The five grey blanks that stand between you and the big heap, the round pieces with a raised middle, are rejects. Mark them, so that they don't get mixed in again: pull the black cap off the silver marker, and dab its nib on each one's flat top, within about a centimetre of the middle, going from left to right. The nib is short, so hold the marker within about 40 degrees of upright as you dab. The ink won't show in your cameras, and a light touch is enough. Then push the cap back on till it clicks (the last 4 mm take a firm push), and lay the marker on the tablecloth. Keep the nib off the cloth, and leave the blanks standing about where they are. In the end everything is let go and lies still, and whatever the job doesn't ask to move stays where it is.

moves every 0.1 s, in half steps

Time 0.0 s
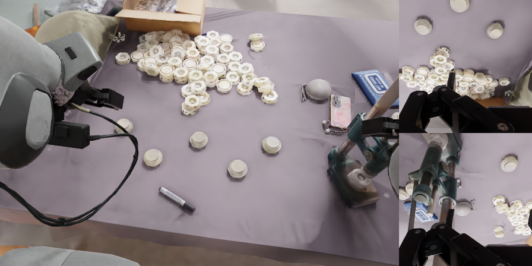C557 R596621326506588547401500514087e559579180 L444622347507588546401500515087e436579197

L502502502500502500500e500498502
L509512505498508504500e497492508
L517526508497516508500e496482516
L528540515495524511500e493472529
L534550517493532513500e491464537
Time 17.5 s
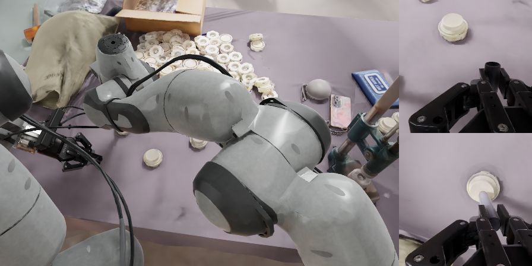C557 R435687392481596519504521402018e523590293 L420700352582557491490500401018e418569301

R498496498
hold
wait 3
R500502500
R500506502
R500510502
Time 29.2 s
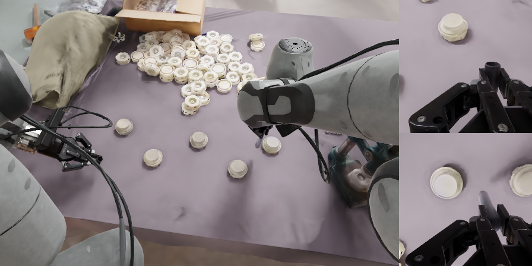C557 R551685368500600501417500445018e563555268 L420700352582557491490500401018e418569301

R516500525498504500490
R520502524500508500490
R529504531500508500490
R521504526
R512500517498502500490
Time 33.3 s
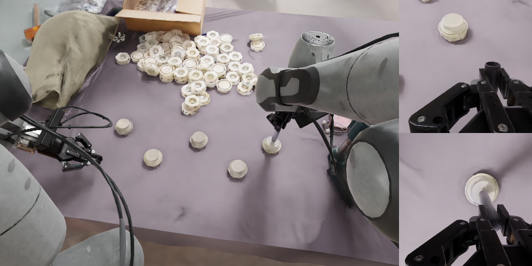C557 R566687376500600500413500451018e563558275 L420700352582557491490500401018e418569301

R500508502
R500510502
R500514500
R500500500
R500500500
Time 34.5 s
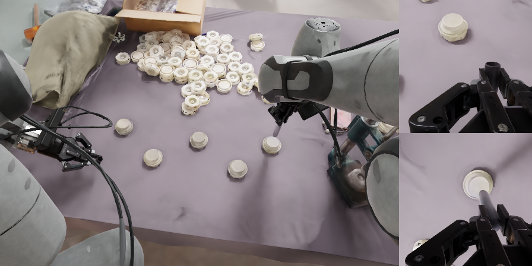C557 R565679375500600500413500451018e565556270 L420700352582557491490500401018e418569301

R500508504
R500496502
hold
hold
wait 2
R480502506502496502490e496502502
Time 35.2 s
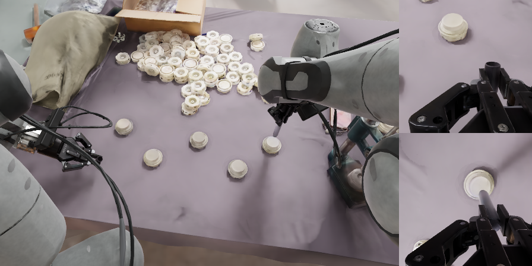C557 R565679376500600500413500451018e564556271 L420700352582557491490500401018e418569301

R429504517507484507490e487504507
R358508527511468515490e475508514
R292510528514454521490e462514522
R249510518517446527490e456518526
R220504494519442530490e452518523
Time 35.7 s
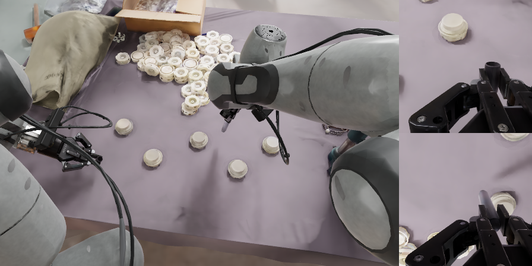C557 R517681380481598509438495421018e556559274 L420700352582557491490500401018e418569301

R211500465521442534490e452518519
R217492436520446536490e453518514
R239486414517450535490e459518512
R274480405515458531490e465518511
R321478408513468527490e473514509
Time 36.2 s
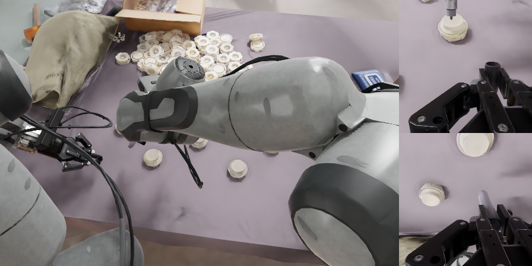C557 R449678359450586508481498402018e545563277 L420700352582557491490500401018e418569301

R372482426508476521490e480510506
R428488457505486514490e488506503
R475494488503496506490e496504502
hold
hold
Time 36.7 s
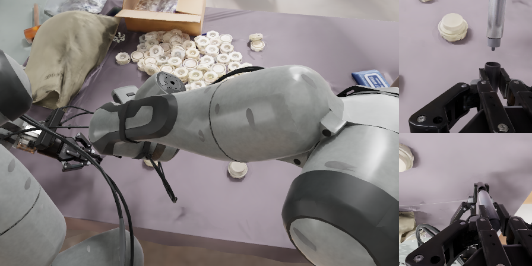C557 R436676351443582506490500401018e542565278 L420700352582557491490500401018e418569301

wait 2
R496506500
R492514499
R486522501
R482524504
R482524504
R484522503
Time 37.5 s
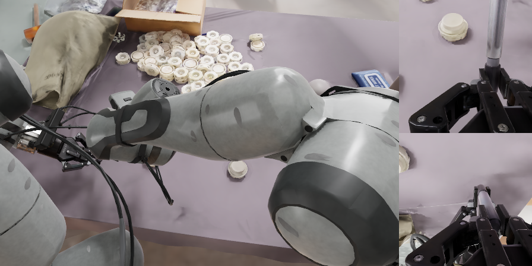C557 R433681351443582506490500401018e540567281 L420700352582557491490500401018e418569301

R484520503
R484520503
R482524502 L504496498
R480528502 L506494499
R486520501 L510492499
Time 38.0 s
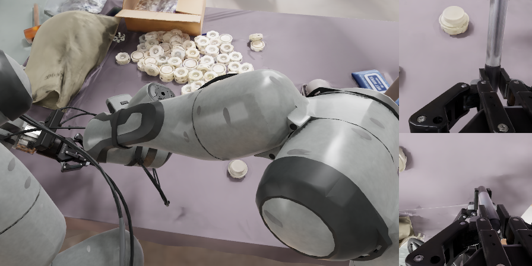C557 R430684352442582506490500401018e538570283 L418702352580559492490500400018e417569302

R492514499 L514486497
R506494497 L518482496
R518478496 L518482496
R516480497 L514486497
R508494497 L504496498
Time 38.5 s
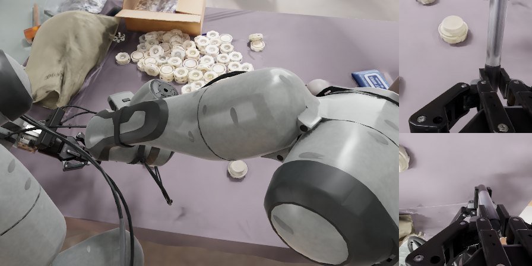C557 R432681351443582506490500401018e539568282 L421699352582556491489500401018e418569301

L494506501
L494504501
L496502502
L496502502
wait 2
R498502500500500500537
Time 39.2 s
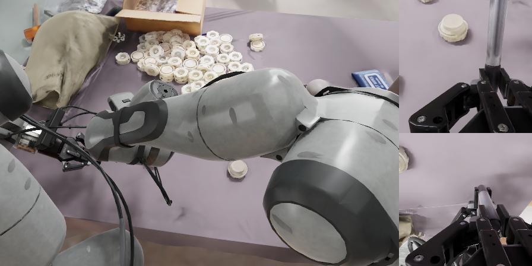C557 R432682351443582506490500401018e539568282 L421700352582557491490500401018e418569301

R496504500500500500537
R496504500500500500537
R496502500500500500528 L504498498
R508486499500500500518 L504498498
R520470498500500500509
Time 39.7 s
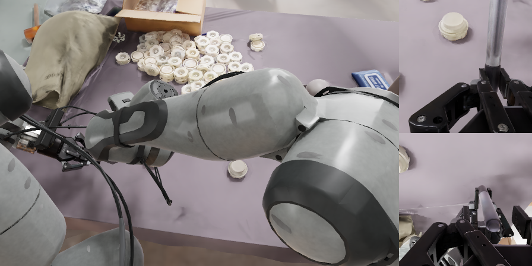C557 R433681351443582506490500401055e540567281 L420700352582557492490500401018e418569301

R538452494
R547444491
R539454492
R541460490 L496502498501500510490
R547460490 L490506499502502518490
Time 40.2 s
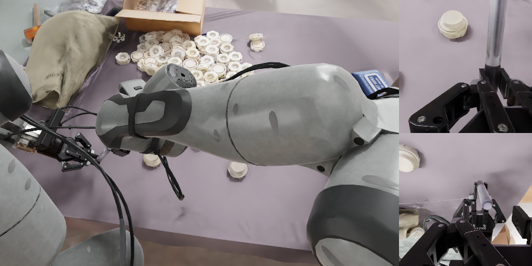C557 R443669351443582506489500401055e547560272 L419701352579560492489500401018e419568301

R547462491 L492504497502502518490
R547464490 L487508495504502522490
R547474491 L475518494505504532490
R536486495 L477518494506504538490
R512492495 L484514496506504538490
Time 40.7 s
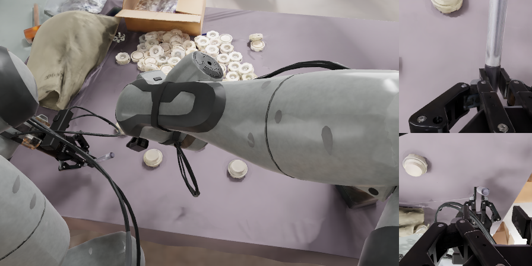C557 R454661349443582506490500401055e553555263 L415703351561579492485501401018e426562295

R494504497 L481520494505504536490
R496506500 L479522494505504536490
L482522496506504538490
L484522496506504538490
L489524495506504538490
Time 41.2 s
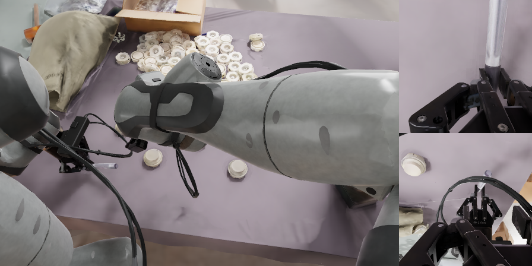C557 R453662349443582506490500401055e553555263 L410709350532595495480501402018e432558289

L490524497505504534490
L494516499504502522490
L494512499504502518490
L492510499504502520490
L496516498502502524490
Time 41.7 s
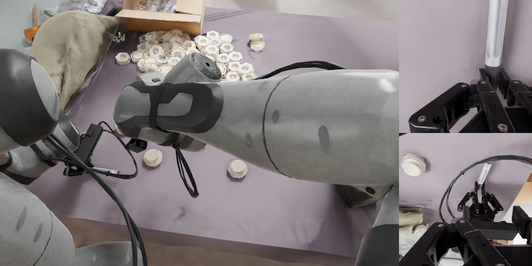C557 R453662349443582506490500401055e553555264 L408713350513599498477501403018e435557289

L500512498502500516490
L494510501501500512490
L492514499501500512490
L496514500501500512490
L498510500501500506490
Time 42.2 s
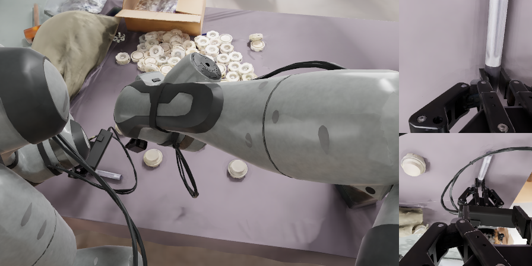C557 R453662349443582506490500401055e553555264 L408716350501600499476500403018e437558291

L496502500
L496500500
hold
L498500500500500500537
L498498500500500500537
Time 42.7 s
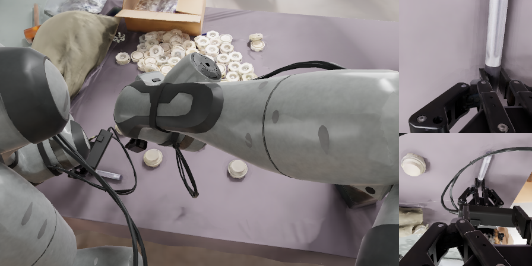C557 R453662349443582506490500401055e553555264 L408716350500600500476500403022e437558291

L498498500500500500536
L498498500500500500528
L502476500500500500520
L502454500500500500512
L512420495
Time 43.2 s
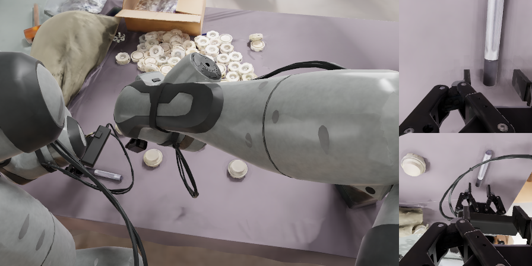C557 R453662349443582506490500401055e553555264 L408709351500600500476500403055e438556285

L519406490
L525420490
L525440492
L516478495
L508494499
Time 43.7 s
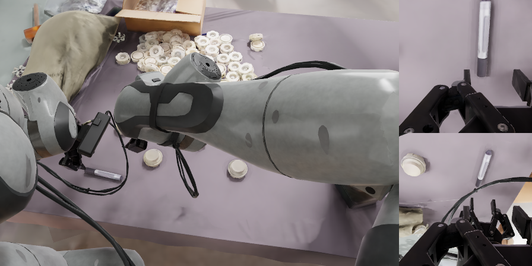C557 R453662349443582506490500401055e553555264 L413694349500600500476500403055e440551266

hold
hold
hold
hold
hold
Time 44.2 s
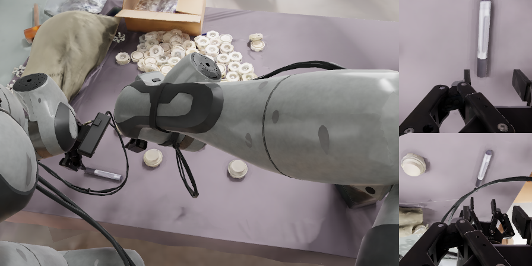C557 R453662349443582506490500401055e553555264 L412694349500600500476500403055e440551266

hold
hold
hold
hold
hold
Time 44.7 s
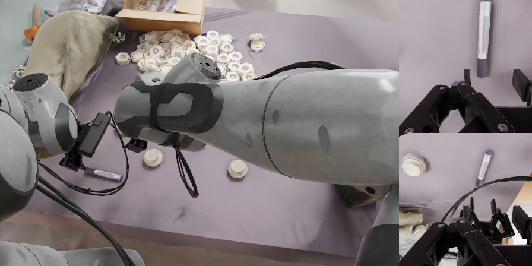C557 R453662349443582506490500401055e553555264 L413694349500600500476500403055e440551266

hold
hold
hold
hold
hold
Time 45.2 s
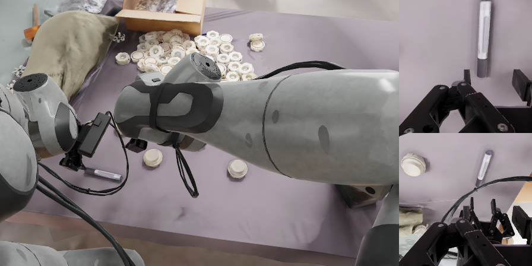C557 R453662349443582506490500401055e553555264 L413694349500600500476500403055e440551266

done
